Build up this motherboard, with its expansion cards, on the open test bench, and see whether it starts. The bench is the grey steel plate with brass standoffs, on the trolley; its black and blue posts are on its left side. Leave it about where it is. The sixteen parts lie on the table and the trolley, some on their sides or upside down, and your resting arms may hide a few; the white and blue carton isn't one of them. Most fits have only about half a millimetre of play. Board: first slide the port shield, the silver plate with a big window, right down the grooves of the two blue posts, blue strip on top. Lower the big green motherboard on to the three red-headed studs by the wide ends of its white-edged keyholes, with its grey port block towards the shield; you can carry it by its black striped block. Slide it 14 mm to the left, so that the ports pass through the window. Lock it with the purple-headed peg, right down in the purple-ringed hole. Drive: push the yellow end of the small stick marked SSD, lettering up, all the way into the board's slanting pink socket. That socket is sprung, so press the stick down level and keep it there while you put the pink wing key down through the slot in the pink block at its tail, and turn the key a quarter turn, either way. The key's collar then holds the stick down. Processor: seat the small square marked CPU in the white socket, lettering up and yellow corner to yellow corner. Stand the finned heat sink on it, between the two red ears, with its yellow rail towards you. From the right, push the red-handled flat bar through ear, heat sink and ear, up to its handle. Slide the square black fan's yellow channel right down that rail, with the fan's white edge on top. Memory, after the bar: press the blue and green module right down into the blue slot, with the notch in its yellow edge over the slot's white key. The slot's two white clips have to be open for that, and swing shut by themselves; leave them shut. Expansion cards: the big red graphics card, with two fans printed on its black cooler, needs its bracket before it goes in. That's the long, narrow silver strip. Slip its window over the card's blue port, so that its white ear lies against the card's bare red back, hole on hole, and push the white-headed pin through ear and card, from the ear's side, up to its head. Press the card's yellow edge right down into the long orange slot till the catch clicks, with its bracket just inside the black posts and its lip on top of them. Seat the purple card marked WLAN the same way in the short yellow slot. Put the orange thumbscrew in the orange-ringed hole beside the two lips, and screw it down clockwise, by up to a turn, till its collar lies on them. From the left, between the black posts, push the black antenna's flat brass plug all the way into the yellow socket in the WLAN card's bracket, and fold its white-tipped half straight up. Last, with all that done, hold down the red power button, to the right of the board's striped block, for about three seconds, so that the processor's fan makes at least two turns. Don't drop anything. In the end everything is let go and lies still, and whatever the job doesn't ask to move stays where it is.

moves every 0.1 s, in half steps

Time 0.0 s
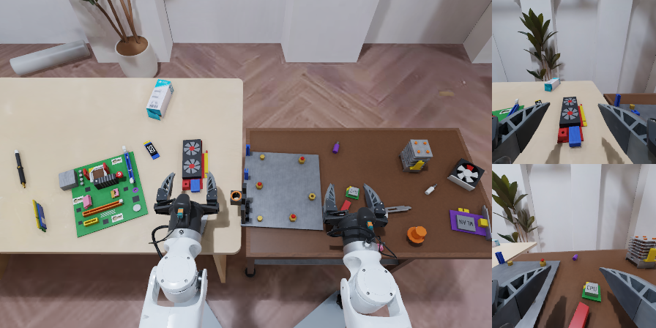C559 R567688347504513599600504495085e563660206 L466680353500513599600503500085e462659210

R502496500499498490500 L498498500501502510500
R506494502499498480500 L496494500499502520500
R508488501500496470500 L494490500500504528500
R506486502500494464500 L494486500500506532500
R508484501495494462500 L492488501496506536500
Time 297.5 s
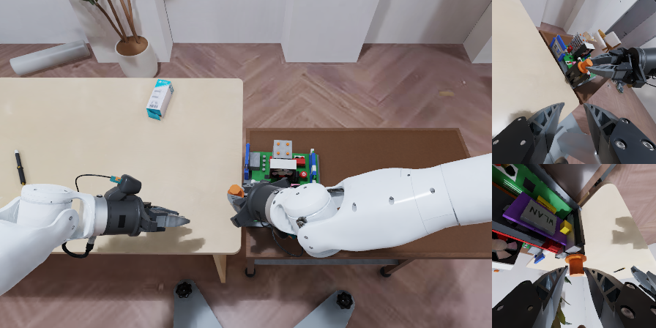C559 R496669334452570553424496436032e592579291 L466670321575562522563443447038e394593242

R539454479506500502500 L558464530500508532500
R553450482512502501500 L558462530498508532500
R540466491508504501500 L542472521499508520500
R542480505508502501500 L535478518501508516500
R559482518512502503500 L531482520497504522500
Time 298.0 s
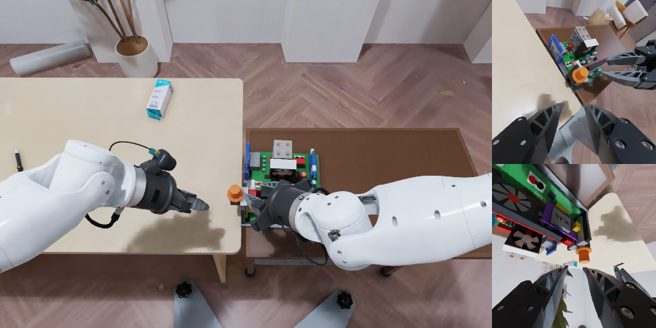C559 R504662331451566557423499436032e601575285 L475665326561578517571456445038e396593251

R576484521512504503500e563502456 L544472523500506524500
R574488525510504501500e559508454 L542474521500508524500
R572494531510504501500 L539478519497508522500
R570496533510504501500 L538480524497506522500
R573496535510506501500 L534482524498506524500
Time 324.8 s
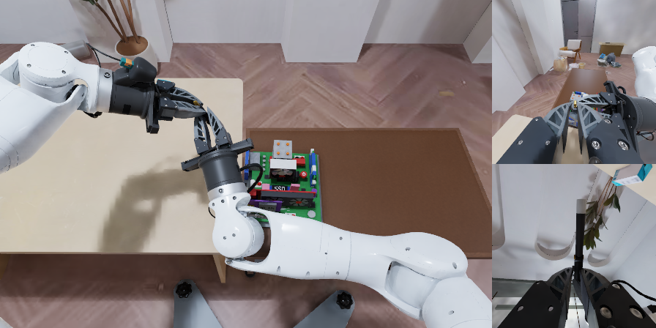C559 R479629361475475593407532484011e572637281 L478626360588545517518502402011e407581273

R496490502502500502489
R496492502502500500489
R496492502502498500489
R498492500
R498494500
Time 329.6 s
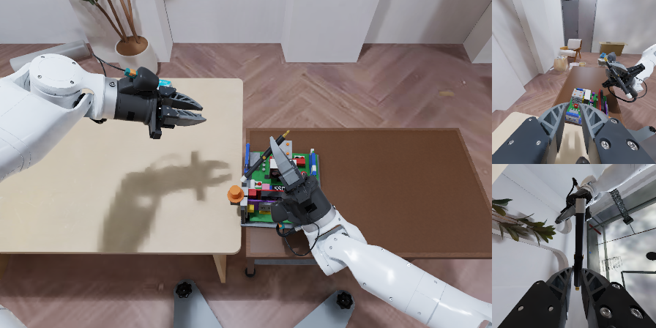C559 R515632342445443562497428431011e604645252 L477634362588545517518502402022e409584276

R513506491495488508490
R508506495496496504490
R504508498
R500506498
R500504498
R500504498
R500504498
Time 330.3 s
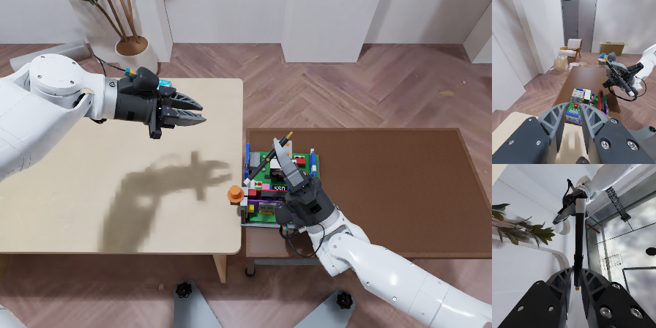C559 R516632341445443561501426432011e605645251 L477634362588545517518502402022e408584276

hold
hold
L507502491495496492500
L513504483489492487500
L518512469483492481500
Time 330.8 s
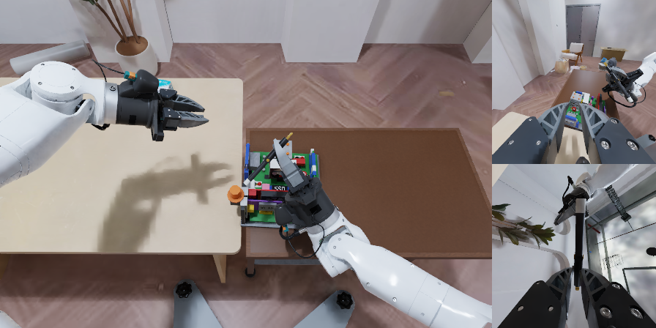C559 R516632341445443561501426433011e605645251 L479633361590539519522496403022e407585274

L524512462480490477500
L523516454478490475500
L525516450476492474500
L525518450476492474500
L525520448476492474500
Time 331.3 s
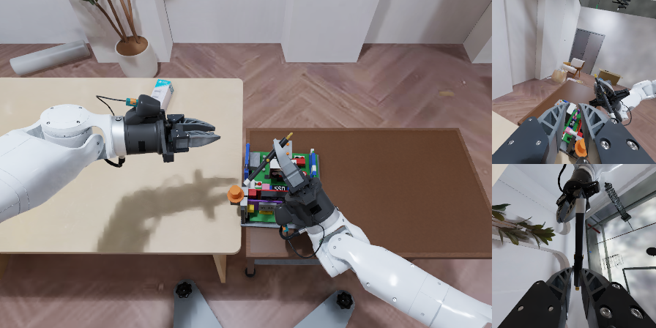C559 R516632341445443561501426433011e605645251 L485635350595521522527472408022e402589268

L525520448474494474500
L525518448474496472500
L525516454476496472500
L525518456474498474500
L530514462474500474500
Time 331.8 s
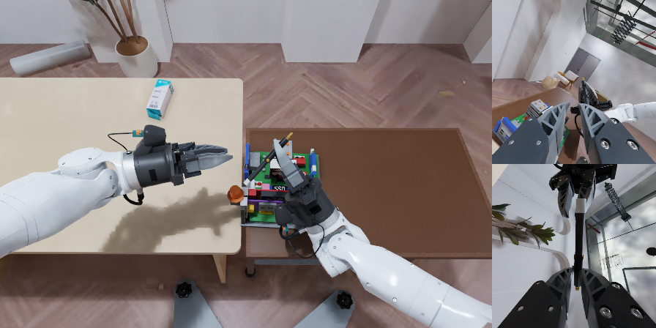C559 R516632341445443561501426433011e605645251 L491637339597501523520446418022e401594265

L530512466476500472500e502530502
L534510474476500472500e507532510
L535508480474500472500
L537502489480504477500
L534500498485504483500
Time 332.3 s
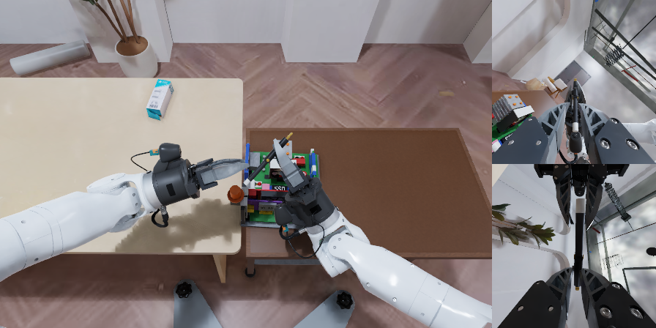C559 R516632341445443561501426433011e605645251 L500638335595483524505428430022e403600268

L524500502489502489500
L518502501496500494500
L516500503
L516500505
L514498503
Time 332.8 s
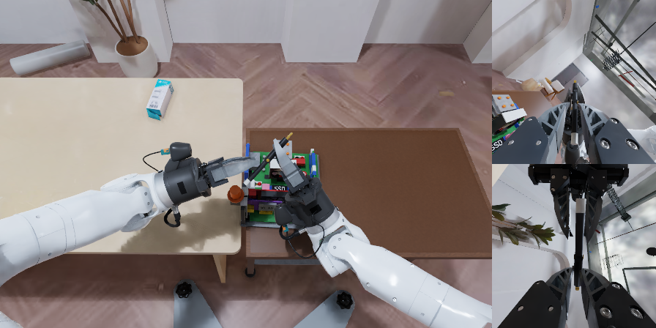C559 R516632341445443561501426433011e605645251 L504637336595480524502426432022e405601271

L514498503
L514498503
L512498501
L506500500
hold
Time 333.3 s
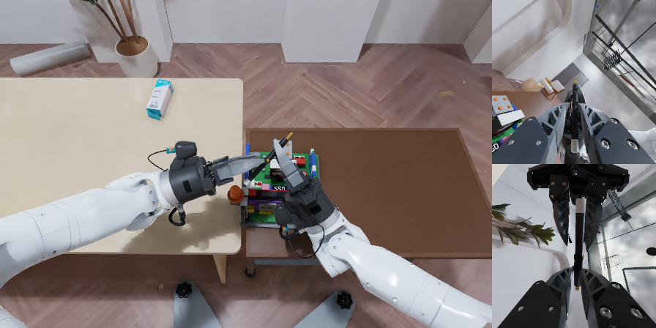C559 R516632341445443561501426433011e605645251 L507637336595480524502426433022e406602272

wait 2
L512496503
L521492509
L522490507
L518492505
L514496505
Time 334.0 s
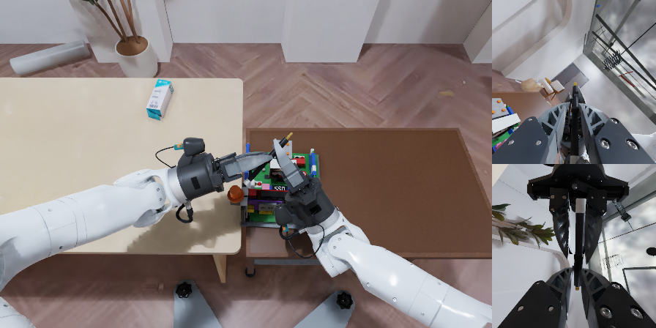C559 R516632341445443561501426433011e605645251 L511636338595480524501426433022e407602274

L514496505
L510496503
L510496503
L512496503
L510496503
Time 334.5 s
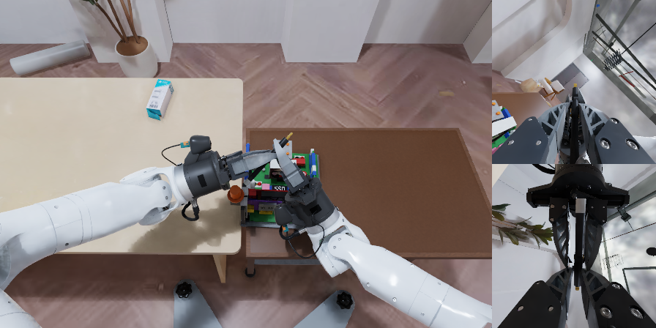C559 R516632341445443561501426433011e605645251 L514635338595480524501426433022e409602276

L504498502500502500478
L500498502500502500478
L498498502500500500489
L498498500500500500489
L500498500500500500489
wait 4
R500500500500500500514
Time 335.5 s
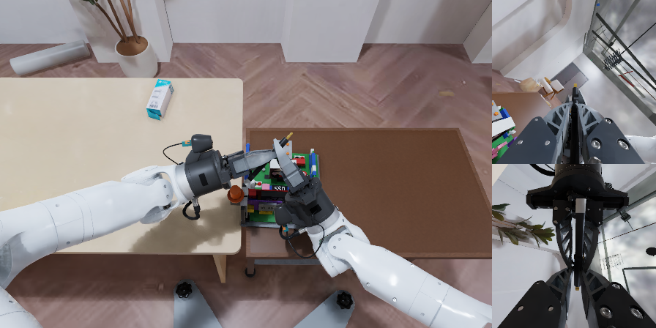C559 R516632341445443561501426432012e605645251 L514635338595480524501426433012e409602276

R500500500500500500511
R511510487500500500508
R520522475
R524528474494502494500
R520526477489502491500
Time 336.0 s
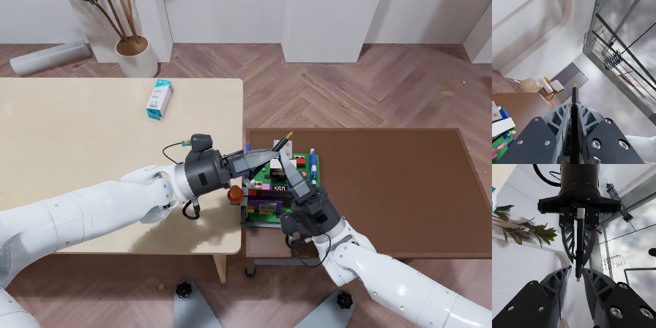C559 R519636337444446563499424434021e609643247 L514635339595480524501426433012e408601276

R517524479483500483500 L478504499507502508490
R513528483476500478500 L454508499513502515490
R509526485476500478500 L432510505518502523490
R505524488479500479500 L428510503518504525490
R503514492487500487500 L446504506513502517490
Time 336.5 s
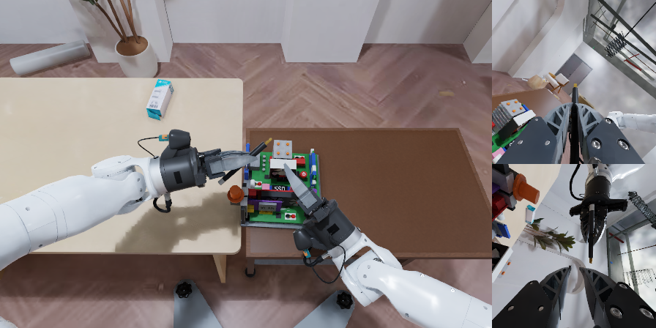C559 R522645334438471572484414451021e619635242 L502636338598492519509435424012e404597270

R502512496487500487500 L446506504515502517490
R500522500483500481500 L436510498520506523490
R502512498489498485500 L444506506515502519490
R502514498487498485500 L446506506517504519490e488498477
R502526500479500479500 L436512500522510525490e488498477
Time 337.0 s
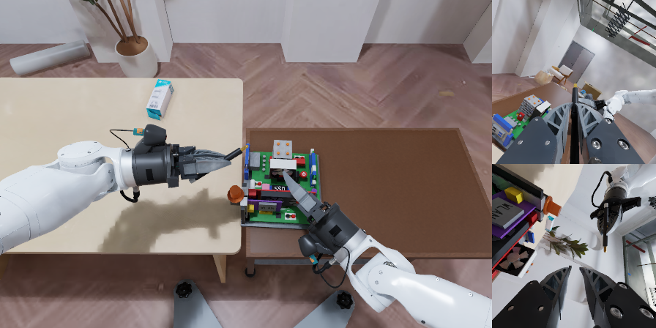C559 R523652334435493576470411465021e623630241 L488638337599507512514451414012e401595265

R500510500487500487500 L452508507513502515490
R500506500489500489500 L458512505513504515490
R502522500483500483500 L448518499522512523490
R502516498485500483500 L438524506526512526490
R502510500487500487500 L444530504526512524490
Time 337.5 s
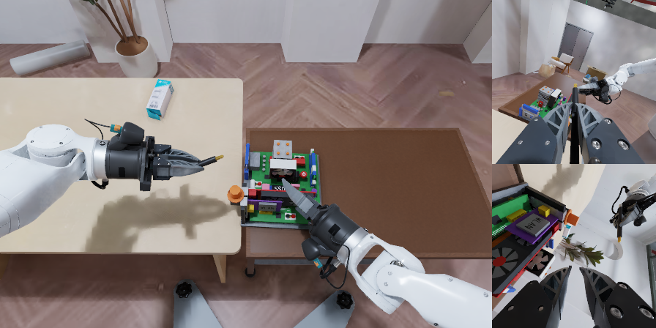C559 R523658333436512576458412478021e625625241 L477642337597522506514467406012e400594263

R500500500494498494500 L454540501526514524490
R500494502 L460548501524516524490
R500492502 L470554502524518522490
R500494504 L476562502524518522490
R500494504 L484570499519518521490
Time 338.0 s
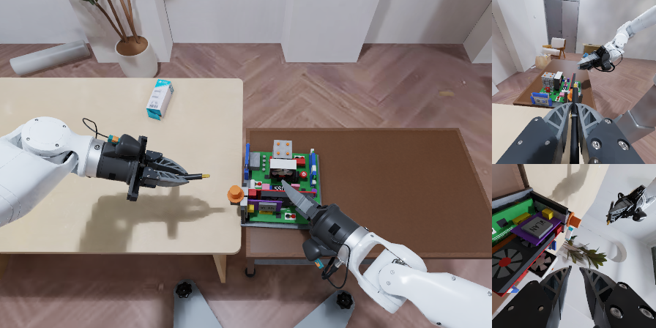C559 R523659333436516575456412481021e626624241 L467656336590543498501494400012e402594267

R500492504 L490576497515518519490
R500496502 L496556498511512513490
L502554498502504506490e509524511
L508566497e513534513
L512578495
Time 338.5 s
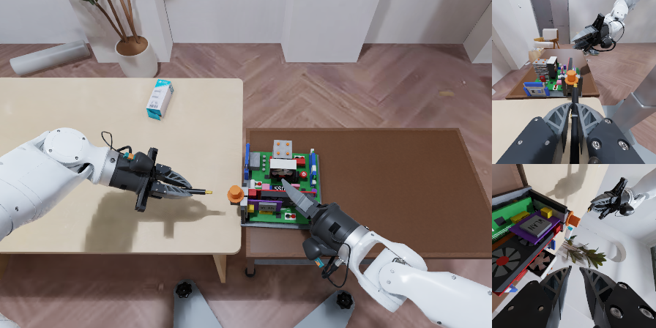C559 R523658333435515575456412480021e626624242 L468672336587550495494501400012e405599272

L508552495
L516548495
L526556498
L528560492
L514536495
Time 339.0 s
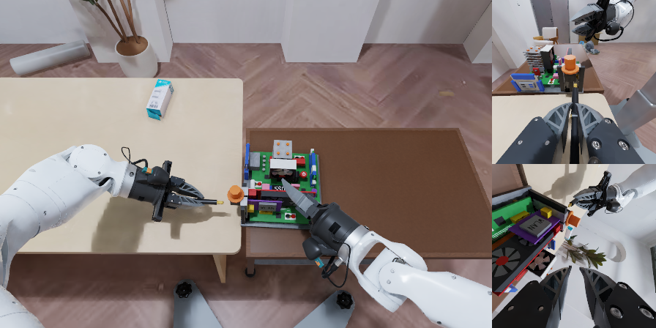C559 R523658333435515575456412480021e626624242 L474684335587550494494500400012e409604276

L516524495
L522520499
L526520494
L518514495
L514508495
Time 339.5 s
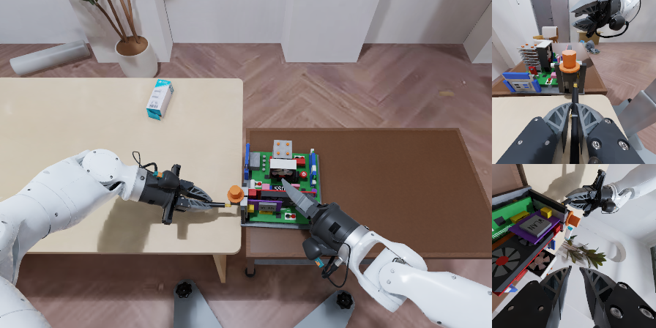C559 R523658333435515575456412480021e626624242 L478687335587550495494500400012e411606278

L514504495
L516504495
L516504497
L516502499
L516502497
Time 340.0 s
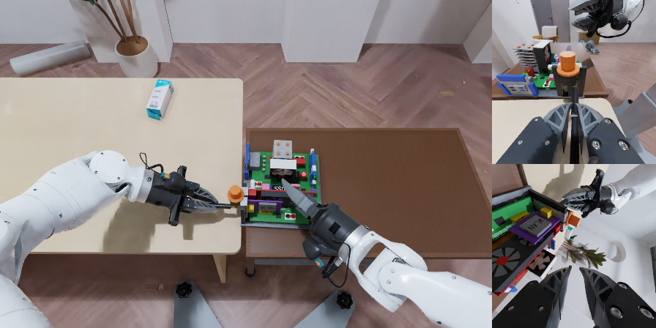C559 R523658333435515575456412480021e626624242 L482688335586550495494500400012e411606278

L510502497
L504502498
hold
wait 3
L502504500
L504508500502500500490
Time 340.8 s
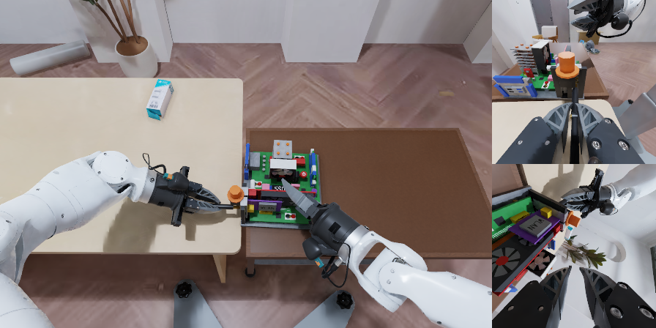C559 R523658333435515575456412480021e626624242 L483688334586550495494500400012e412606278

L508506499
L510504497
L514502495
L516502497
L510502497
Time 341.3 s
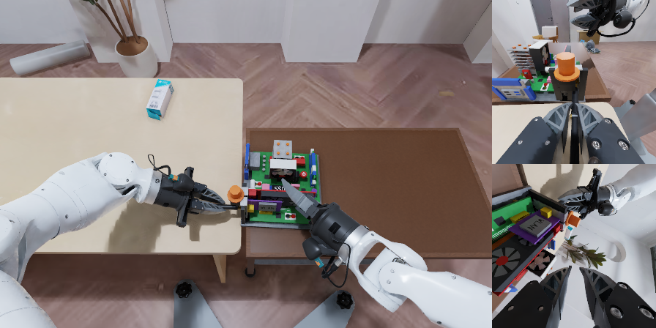C559 R523658333435515575456412480021e626624242 L486689334586550495494501400012e412606279

L504500498
hold
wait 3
L502500500
L504502500
L506500500
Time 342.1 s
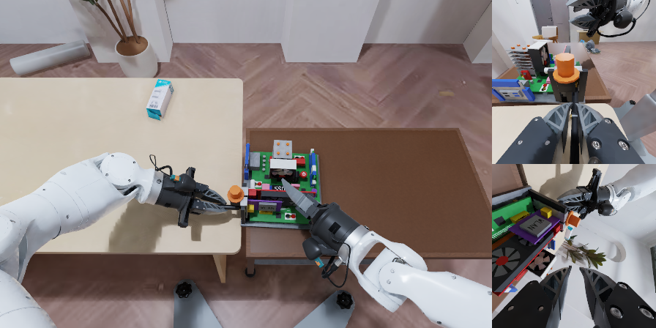C559 R523658333435515575456412480021e626624242 L487689334586550495494501400012e412606279

L506500500
L510500497
L512500497
L508498497
hold
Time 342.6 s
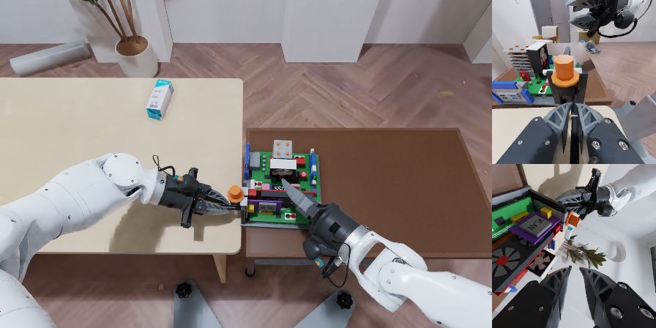C559 R523658333435515575456412480021e626624242 L488689334586550495494501400012e412606279

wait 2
L506500500
L512500499
L514500499
L510500499
L510500499
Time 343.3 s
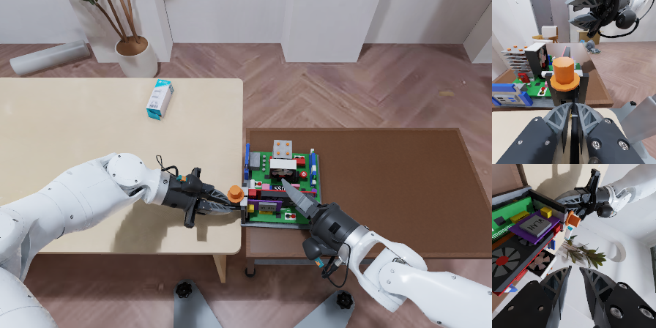C559 R523658333435515575456412480021e626624242 L490689334586550495494501400012e413606280

L508500499
L508500499
L506500500
L504500500
L504500500
L504500500
L504500500
L504500500
L504500500
L504500500
L504500500
L504500500
L504500500
L504500500
L504500500
L502500500500500500514
L500498500500500500509
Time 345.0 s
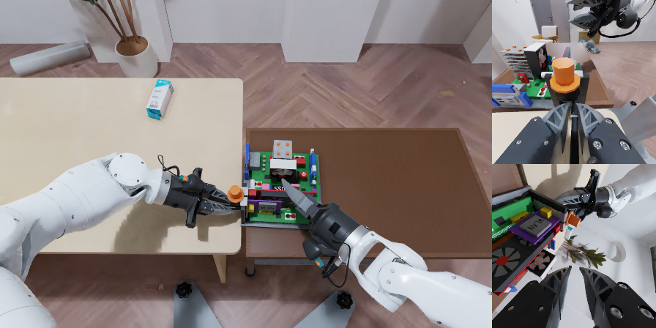C559 R523658333435515575456412480021e626624242 L491689334586550495494501400017e413606280

L484488499500500500506
L464480502
L454476507
L454474507500500498500
L441480510501498488500
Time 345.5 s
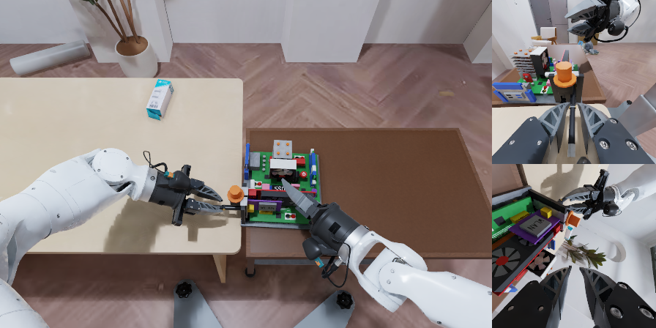C559 R523658333435515575456412480021e626624242 L483684334588548494493501400021e410604277

L435490510501498484500
L444504506497496490500
L458508505499496492505
L462508505499500492505
L462512503500500494500
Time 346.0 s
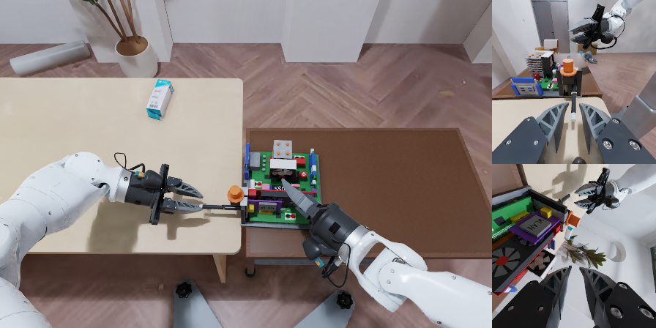C559 R523658333435515575456412480021e626624242 L472683335592539494493501400024e411608277

L470510506500498496500
L474508502500498496500
L484504503
L496508500
L504510500
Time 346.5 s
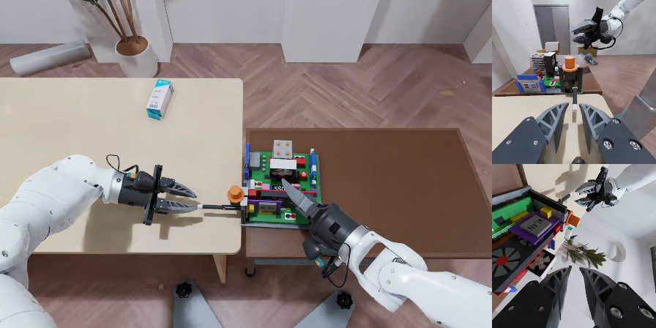C559 R523658333435515575456412480021e626624242 L469685335593536495494501400025e413611278

L506514500
L506514500
L504512500
L500508498
L496504498
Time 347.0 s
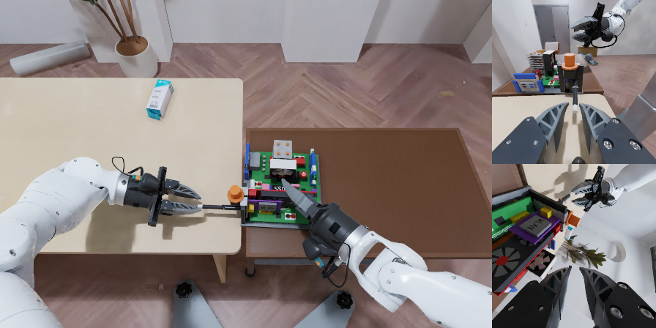C559 R523658333435515575456412480021e626624242 L471687335593536495494501400025e414613278

L496502498
L496502498
L496502498
L496502498
L496502498
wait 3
L506506500
L512510501
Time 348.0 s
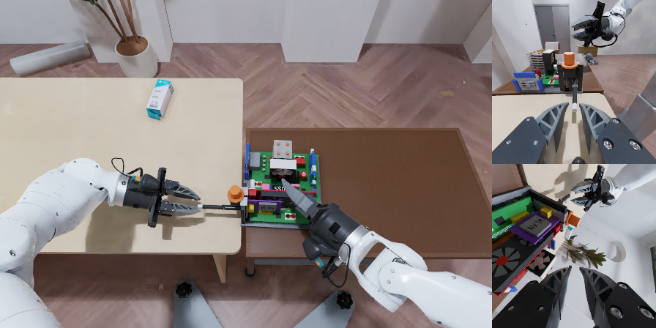C559 R523658333435515575456412480021e626624242 L471688335593536495494501400025e414613278

L514512499
L512510501
L508508499
L510506501
L514506499
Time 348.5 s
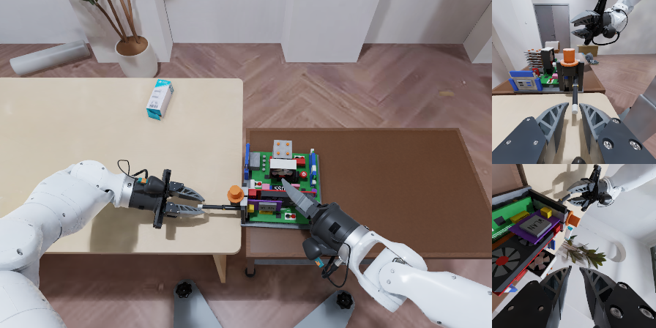C559 R523658333435515575456412480021e626624242 L473690335593537495494501400025e415614279

L512504499
L506502498500500500495
L504500500500500500495
L502498500500500500495
L502498502500500500495
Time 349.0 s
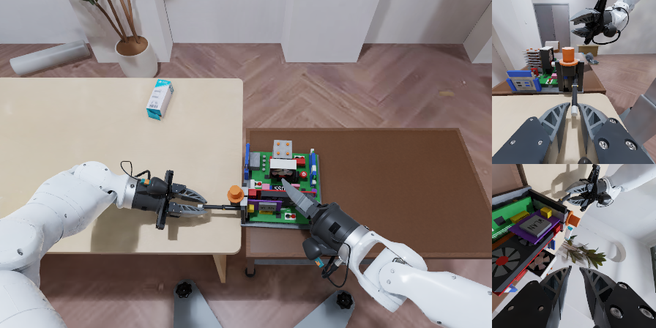C559 R523658333435515575456412480021e626624242 L474690335593537495494501400019e415614279

L502498502500500500495
L500498502500500500495
L500498502500500500495
L502500500500500500495
L502500500500500500495
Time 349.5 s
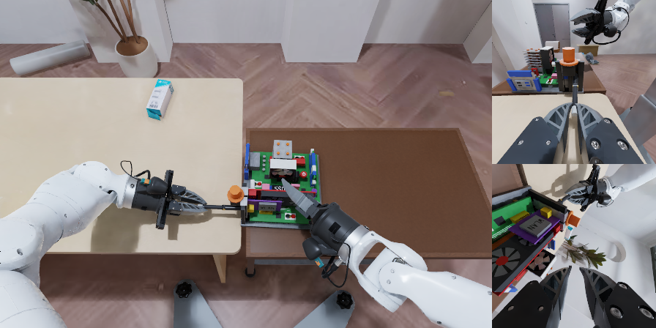C559 R523658333435515575456412480021e626624242 L474690335593537495494501400010e415614279

L500500500500500500495
L500500500500500500495
L500500500500500500495
L500500500500500500495
L500500500500500500508
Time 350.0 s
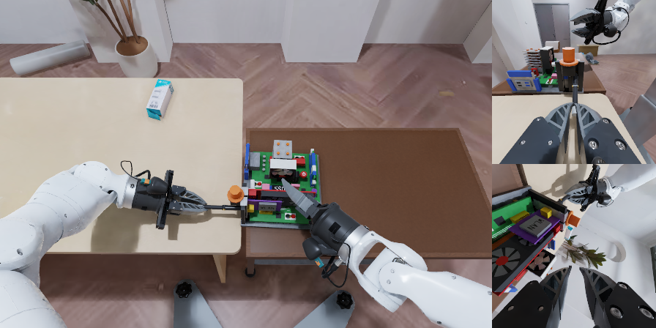C559 R523658333435515575456412480021e626624242 L474690335593537495494501400009e415613279

hold
hold
hold
L500492500501500514500
L500484500502500530500
L502472500502502534500
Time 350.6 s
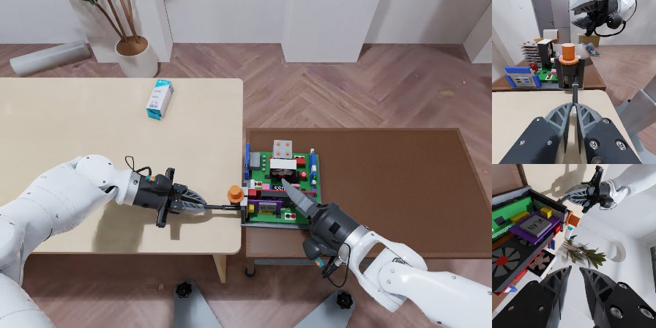C559 R523658333435515575456412480021e626624242 L474689335586550495494500400009e411607277

L504470500502502534500
L508472499504500534500
L510472499504500532500
L514472499504502532500
L516474499504502534500
